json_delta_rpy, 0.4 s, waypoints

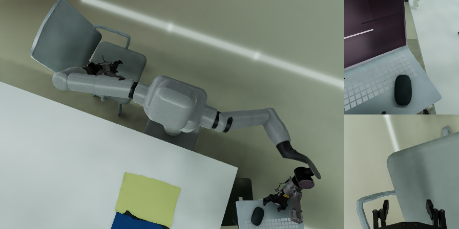R -229 -507 -41, -51 18 -84, 79 -28 -54, 70. L 285 639 256, 70 -2 -72, -2 -100 0, 70. Camera 198 63 1367, -16 -6 -99, -34 94 0

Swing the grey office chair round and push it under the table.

{"right": {"position": {"x": -117.2, "y": -77.8, "z": -0.1}, "rotation": {"roll": -13.1, "pitch": -6.9, "yaw": 3.6}, "grip": 1.00}, "left": {"position": {"x": -0.1, "y": 0.2, "z": -0.2}, "rotation": {"roll": 0.0, "pitch": 0.1, "yaw": -0.1}, "grip": 1.00}}
